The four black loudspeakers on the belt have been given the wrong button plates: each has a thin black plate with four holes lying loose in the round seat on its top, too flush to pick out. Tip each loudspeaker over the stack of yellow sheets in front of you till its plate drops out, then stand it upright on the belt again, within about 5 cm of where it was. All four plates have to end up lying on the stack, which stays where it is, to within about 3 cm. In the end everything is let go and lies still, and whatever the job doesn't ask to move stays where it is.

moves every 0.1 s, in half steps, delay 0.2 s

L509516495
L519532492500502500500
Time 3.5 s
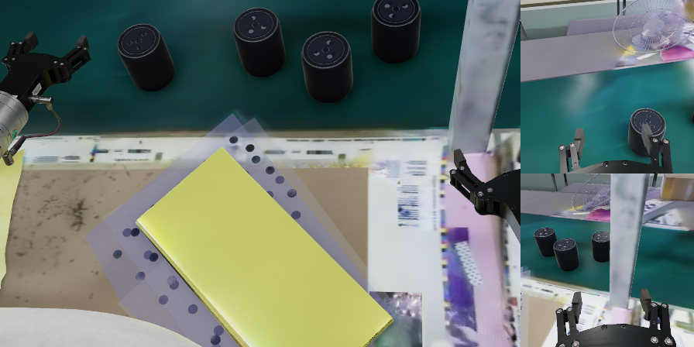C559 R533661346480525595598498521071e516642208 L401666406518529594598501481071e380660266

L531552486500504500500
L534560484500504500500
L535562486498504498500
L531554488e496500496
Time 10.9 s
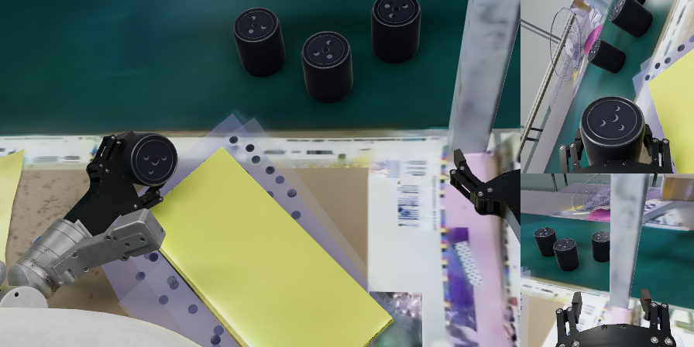C559 R533661346480525595598498521071e516642208 L430685368543526586538581456070e346644257

L500502486508508517490
L503502488510508517490
L502502486513512523490
L501502488510510519490
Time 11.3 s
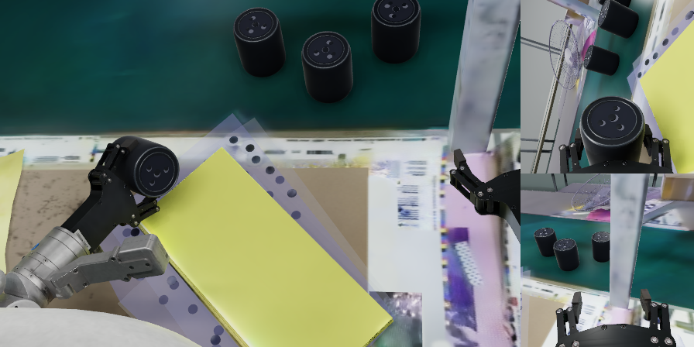C559 R533661346480525595598498521071e516642208 L431685364546526585524588460070e343642258

L501502490510510519490
L501502488515512524490
L499502492525516541490
L500502498530516553490
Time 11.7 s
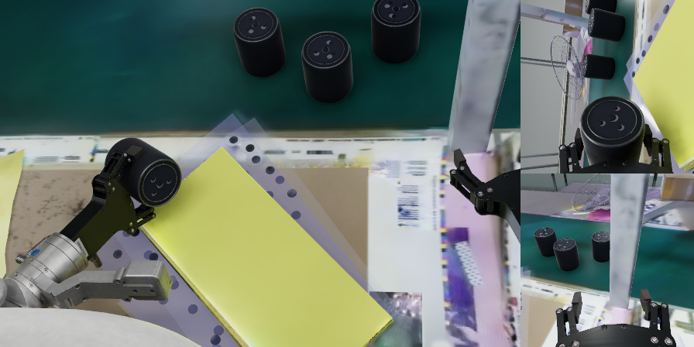C559 R533661346480525595598498521071e516642208 L431685362549525583507594467070e341639260

L500500502533516555490
L500498500535518554490
L498498500520510532490
L496500502505502507490
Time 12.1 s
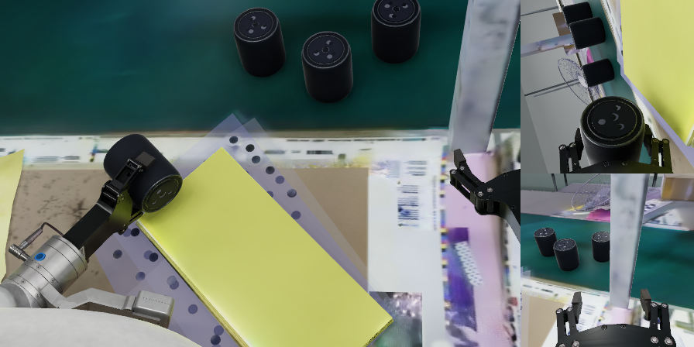C559 R533661346480525595598498521071e516642208 L431686361550526583467594491070e338637264

hold
hold
hold
L498500500483490472490
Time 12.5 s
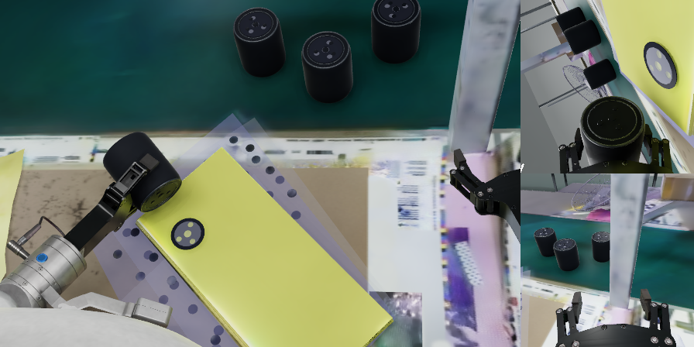C559 R533661346480525595598498521071e516642208 L431686361551525582459591497070e337636266

L498500500465482446490
L500500500463480438490
L500498500462478436490
L498500500460478436490
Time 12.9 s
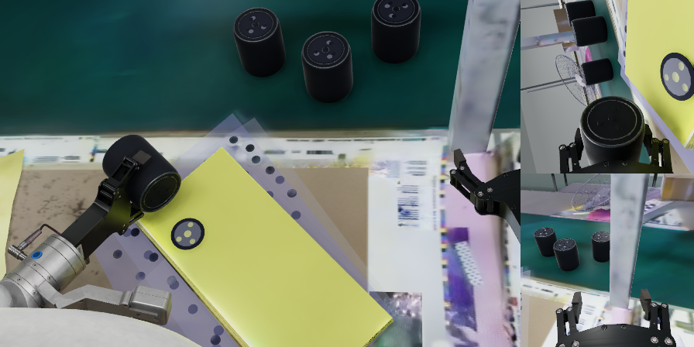C559 R533661346480525595598498521071e516642208 L431686361550526582485597479070e338637264

L500500500460480436490
L492496517472480453490
L482496534482482468490
L476494553485482472490
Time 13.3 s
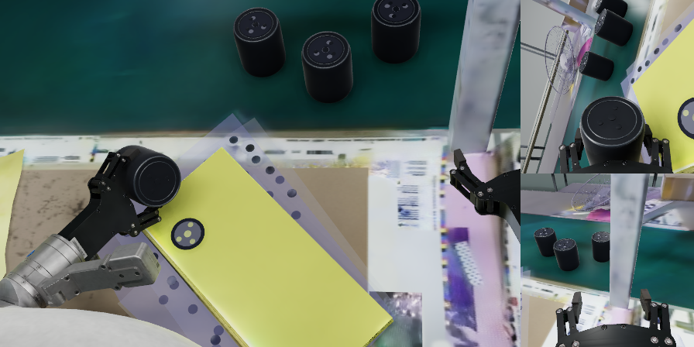C559 R533661346480525595598498521071e516642208 L431685362550527583532583454070e342640258

L473494564487482473490
L483492544494490485490
L485496544494492487490
L483498558490490481490
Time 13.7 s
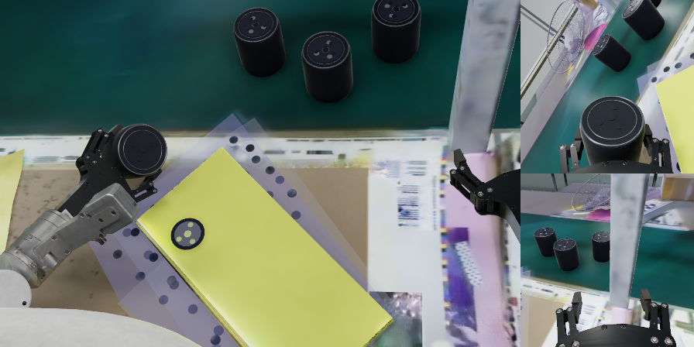C559 R533661346480525595598498521071e516642208 L426684372545526586553569451070e346644259

L480492569492488481490
L484494570492488481490
L486498572492488481490
L488496568494488481490
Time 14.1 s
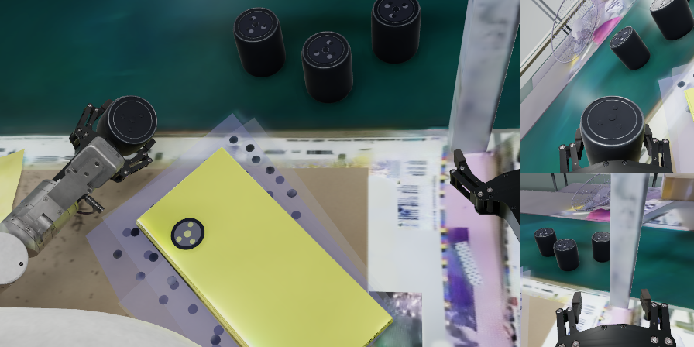C559 R533661346480525595598498521071e516642208 L423684383542527587565558451070e350647263

L492500569491488477490
L496504571489486475490
L498500551494490483490
L501502546494488481490
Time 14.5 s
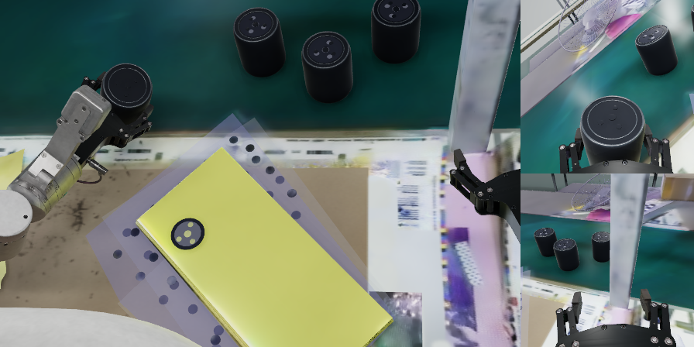C559 R533661346480525595598498521071e516642208 L420685397538527589577544454070e357651270

L502510554489484473490
L506508554488482469490
L506510548490484469490
L507512540490484469490
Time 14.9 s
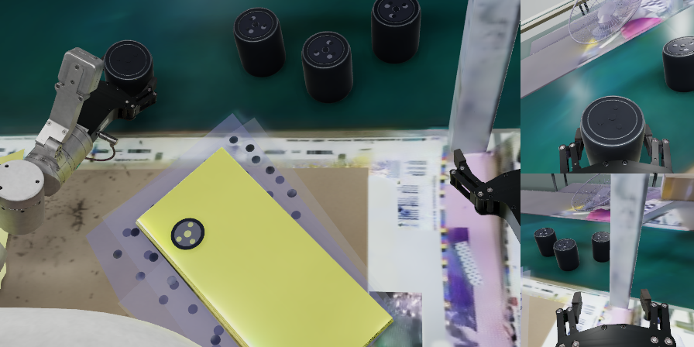C559 R533661346480525595598498521071e516642208 L420687408533527590588527460070e366655276

L506510536490482469490
L504504520496490480490
L504506516499496490490
L504512518497496492490
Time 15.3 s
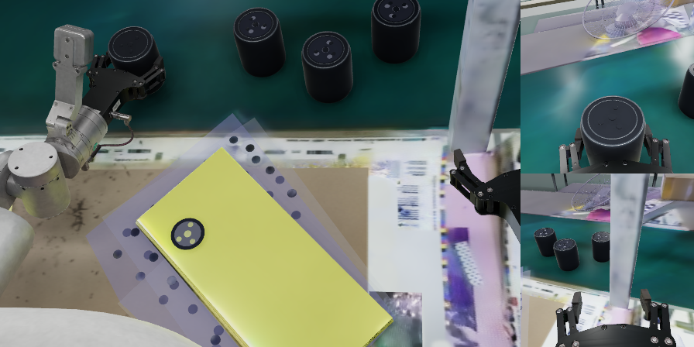C559 R533661346480525595598498521071e516642208 L421689416528527592595505470070e376657281

L508506513499498494490
L505504509
L503508510
L505508509
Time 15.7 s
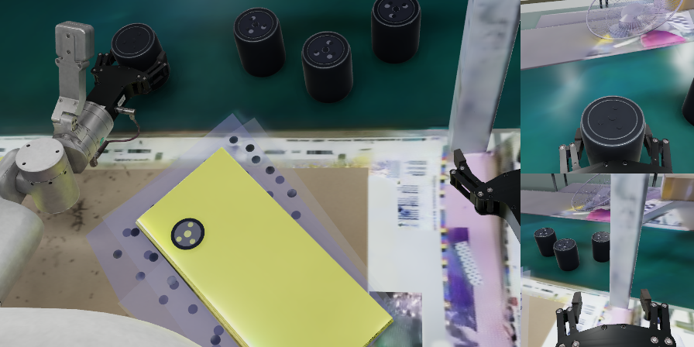C559 R533661346480525595598498521071e516642208 L421691418527527593596501472070e379657283

L507508507
L507510505
L506508503
L506506501
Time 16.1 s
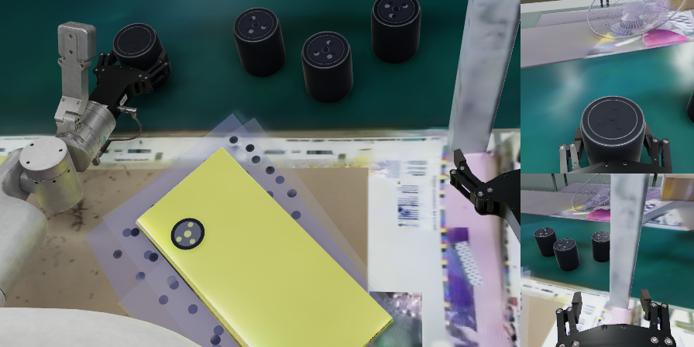C559 R533661346480525595598498521071e516642208 L421693420527527593596500472070e380656285

L506504499500500500514
L506502499
L506500499
L504502498
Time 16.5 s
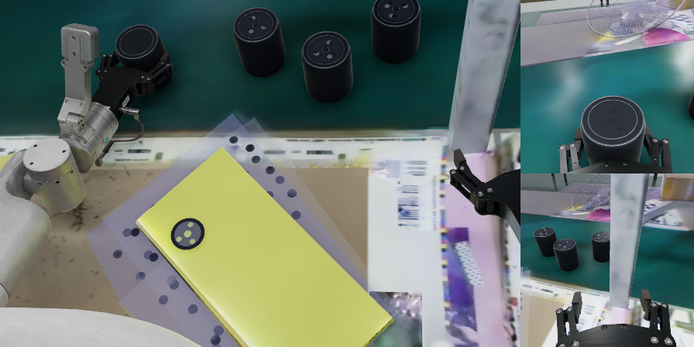C559 R533661346480525595598498521071e516642208 L421694421526527593596501473070e380656286

L504502498
L504502498
L504502498
L504502498
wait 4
L495506495
L491508489
L490510481
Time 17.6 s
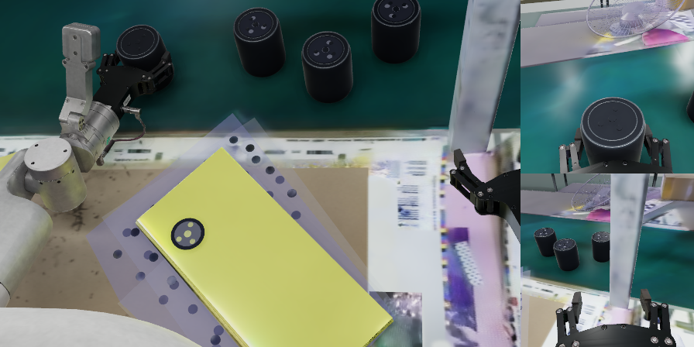C559 R533661346480525595598498521071e516642208 L422694420527526593596500472070e380656285

L487508477
L484506466
L481502456
L498498446498504500500
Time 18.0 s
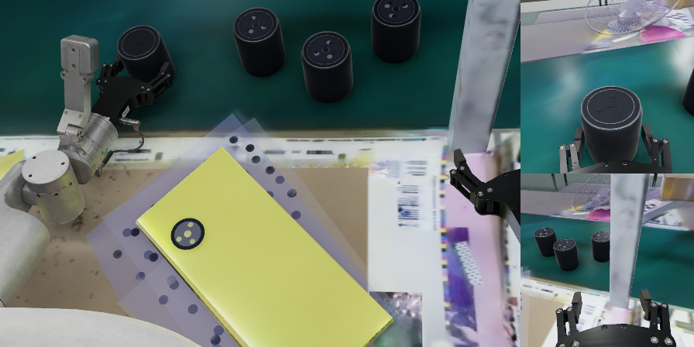C559 R533661346480525595598498521071e516642208 L421696416527526593596500472070e379657282

L517496440496508500500
L515496460
L531494476498504500500
L552488484498506500500
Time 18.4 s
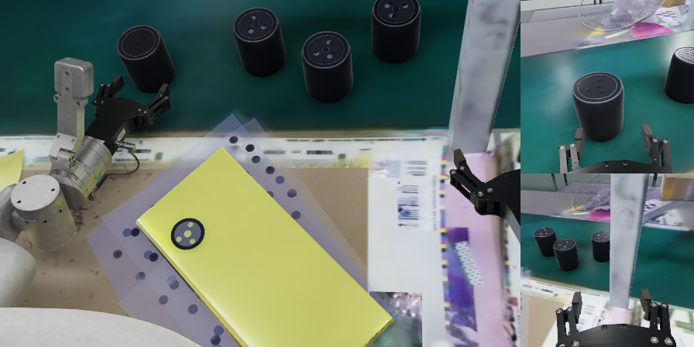C559 R533661346480525595598498521071e516642208 L422695405530528591595500468070e375658273

L558486483500508500500
L557488491500508500500
L564490497498508502500
L543490503498506500500
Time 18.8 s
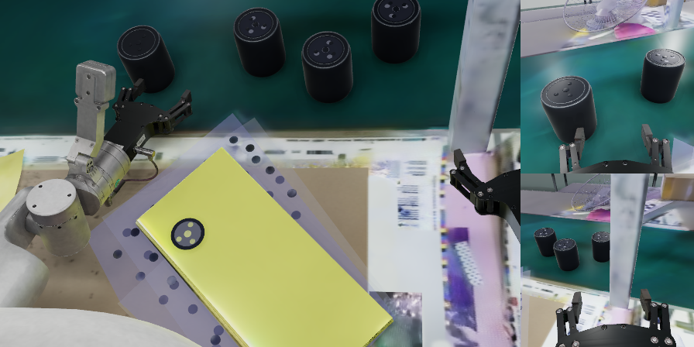C559 R533661346480525595598498521071e516642208 L433693402535529589593500464070e377659272

L535490508498506500500
L541490509498508502500
L550490510498512500500
L542494513498512500500
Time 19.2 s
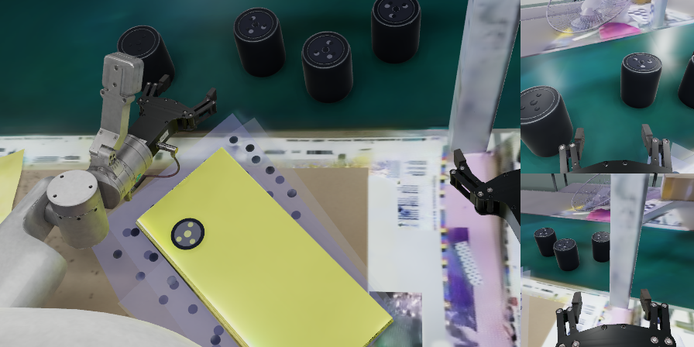C559 R533661346480525595598498521071e516642208 L442692402539531587591500459070e380659274

L532496516498510502500
L528496517498510502500
L516496512
L511498511498504500500
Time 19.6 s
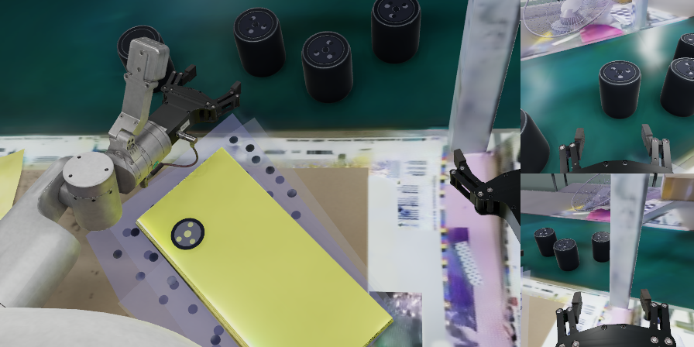C559 R533661346480525595598498521071e516642208 L451691404546532583587500451070e382658280

L513500511498506500500
L511498511500506500500
L507498511498506502500e491492523
L507500511498508502500e489490525
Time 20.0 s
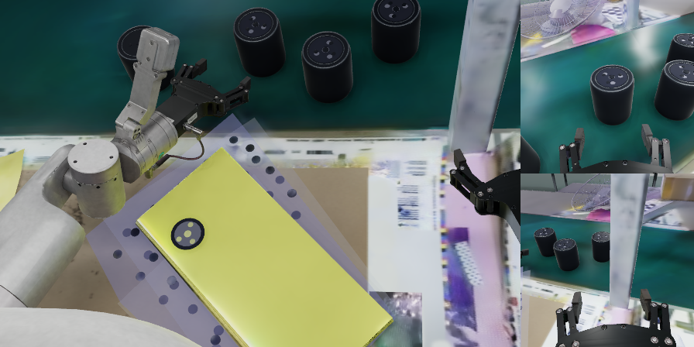C559 R533661346480525595598498521071e516642208 L454691405549534580585500448070e383657283

L503498512
L503500512
L506500513
L503498510
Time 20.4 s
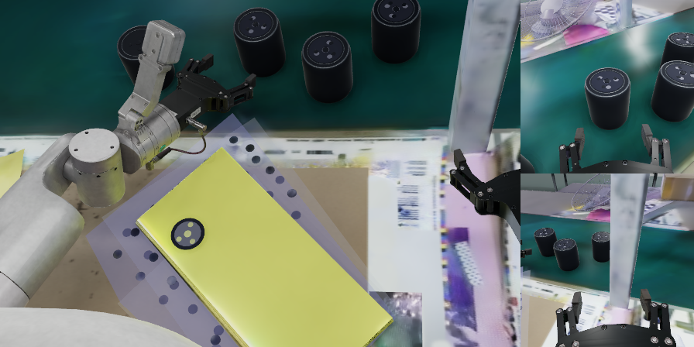C559 R533661346480525595598498521071e516642208 L456691407552535578583501444070e382656287

L498498504
hold
hold
hold
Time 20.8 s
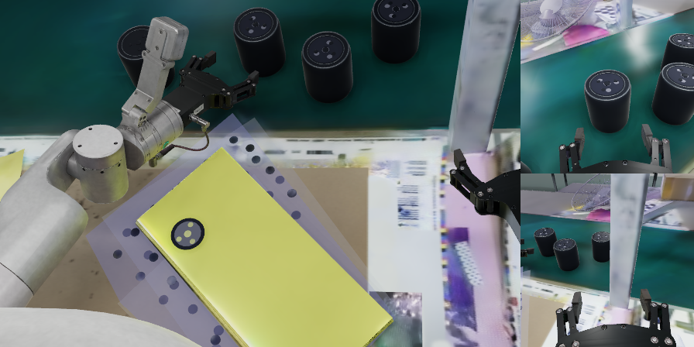C559 R533661346480525595598498521071e516642208 L457691408552535578583501444070e384655289

hold
L512500521
L527502541
L538496550
L536496550
L529504539
L522510530e521476542
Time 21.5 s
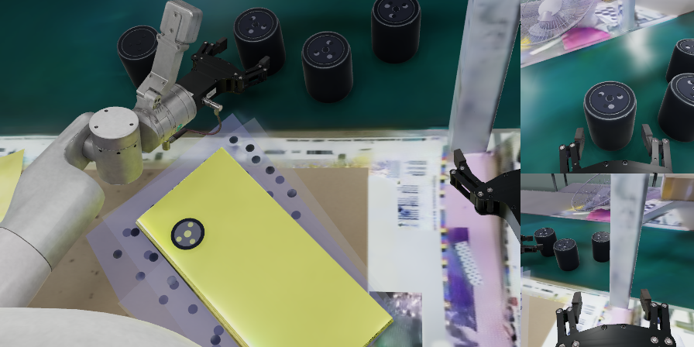C559 R533661346480525595598498521071e516642208 L462692416552535578583500444070e389653296

L517514522e512478535
L512512519
L510508513
L505506509
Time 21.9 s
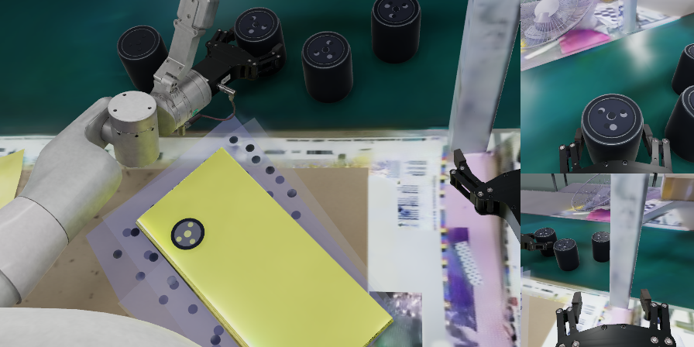C559 R533661346480525595598498521071e516642208 L466694422552535578583501444070e394649303

L502502504498502500460
L500500502498502500460
L500500500500500500460
L500500500500500500460
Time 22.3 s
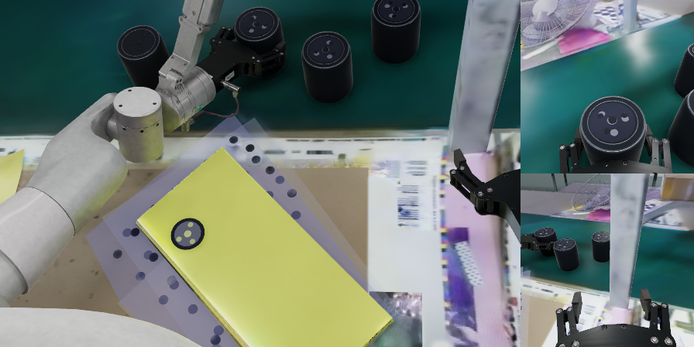C559 R533661346480525595598498521071e516642208 L467695423553535577583500444070e396647305

L500500500500500500460
L500488500
L498476500
L496458498
L493450495
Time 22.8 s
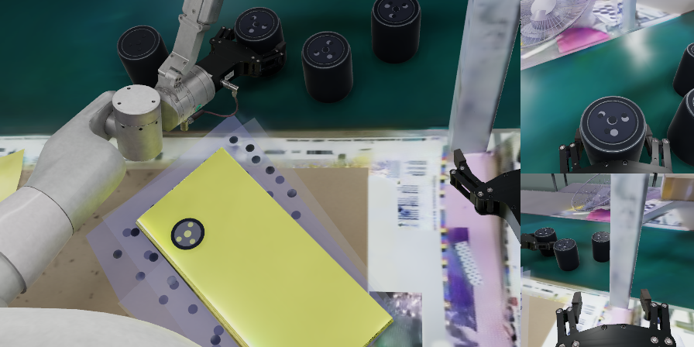C559 R533661346480525595598498521071e516642208 L467694423553536577582500443070e395647305

L493456495e466502498
L496466496e470498501
L498480498
L502486500
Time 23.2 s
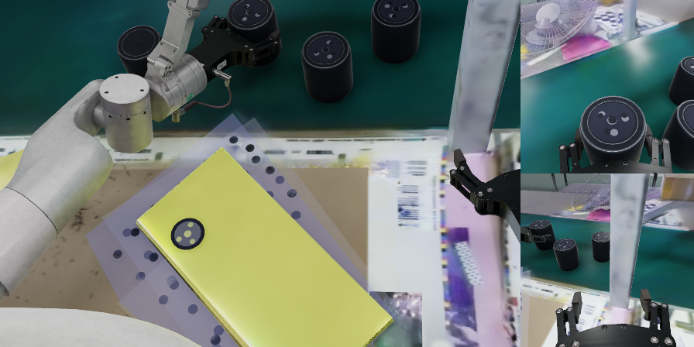C559 R533661346480525595598498521071e516642208 L466687422553536577583500444070e390648304

L502494502
L500496502
L500496502
L500494502
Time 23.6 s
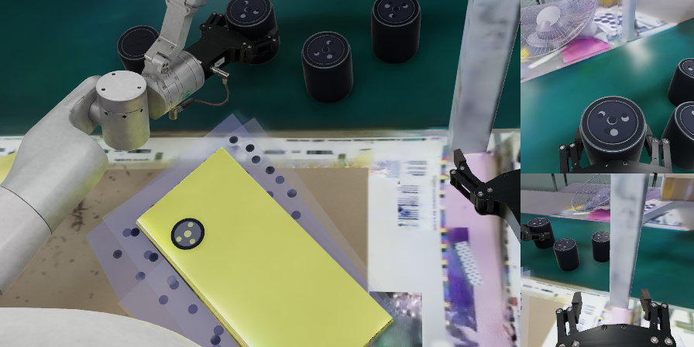C559 R533661346480525595598498521071e516642208 L466685421553536577582500443070e388648304

L500494502
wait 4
L494498483509504509490
L486494463516510518490
L481502442517514522490
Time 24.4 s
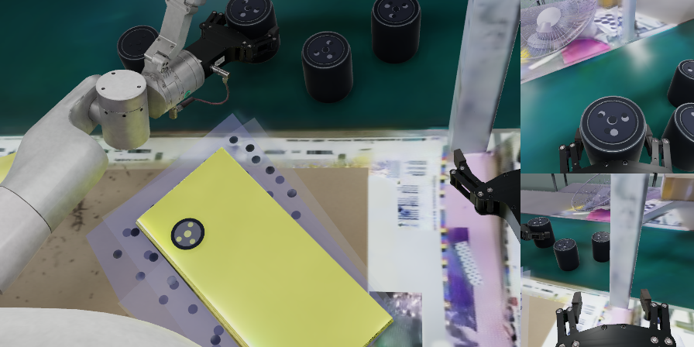C559 R533661346480525595598498521071e516642208 L465684421553535577582502443070e387648303

L480504432517512522490
L486506449510508515490
L488508447507508511490
L482504436510508515490
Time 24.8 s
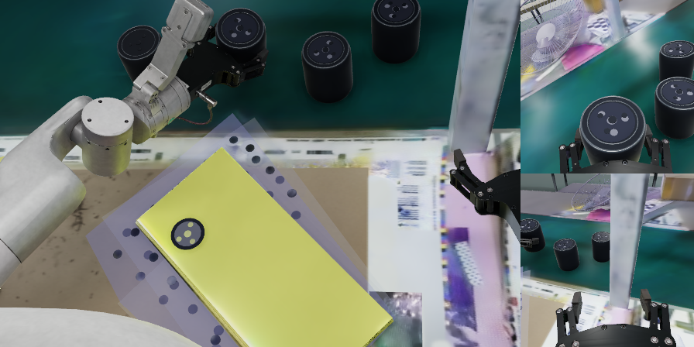C559 R533661346480525595598498521071e516642208 L462683411554533577576520438070e377650297

L479508426510508517490
L481508426512508515490
L481508426512508515490
L483510425512510515490
